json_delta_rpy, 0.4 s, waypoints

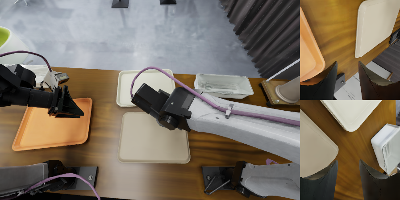R 255 -100 104, 60 -14 -79, 68 -43 59, 36. L 222 277 115, 16 -69 -71, 0 -72 70, 35. Camera 56 2 552, 46 0 -89, 0 -100 0

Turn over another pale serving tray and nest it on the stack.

{"right": {"position": {"x": -34.7, "y": -49.3, "z": -11.5}, "rotation": {"roll": 23.2, "pitch": 21.9, "yaw": -6.6}, "grip": 0.42}, "left": {"position": {"x": -1.9, "y": -59.6, "z": -9.6}, "rotation": {"roll": -0.3, "pitch": 0.4, "yaw": -2.8}, "grip": 0.41}}
